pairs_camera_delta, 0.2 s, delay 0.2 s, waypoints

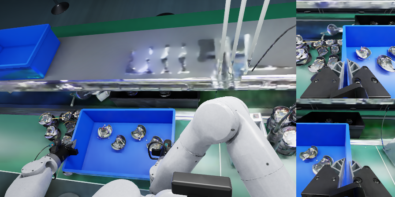R 106 193 876, 26 -33 91, 96 1 -27, 5. L -362 215 983, 24 -34 91, 97 -2 -26, 4. Camera 987, -22 -51 -83

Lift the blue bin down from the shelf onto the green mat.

R: position x=+0 y=+3 z=+7 rotation rx=+0.1 ry=-0.2 rz=+0.1 grip=-4 | L: position x=+2 y=+4 z=+7 rotation rx=-0.2 ry=-0.7 rz=-0.3 grip=-4
